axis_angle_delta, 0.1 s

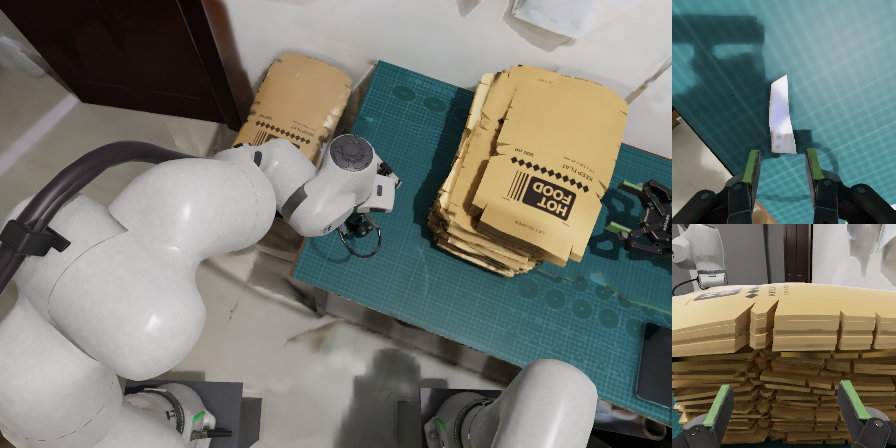R 439 -571 160, 40 92 0, 92 -40 0, 91. L 421 -37 39, 0 1 -100, -74 -68 0, 44. Camera 80 -15 1073, 31 0 -95, 3 -100 1

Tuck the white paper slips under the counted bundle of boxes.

right rotation: 0.75 -0.56 -0.36 0.1
left position: 0.1 0.0 -0.9; rotation: -0.63 0.77 -0.09 0.1; gripper: 4.4
